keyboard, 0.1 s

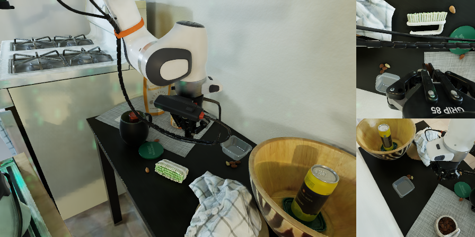R 55 414 547, 6 100 5, -83 2 55, 12. Camera 502, 2 54 84, 100 -5 0

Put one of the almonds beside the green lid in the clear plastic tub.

> d8 w2 e1 x12
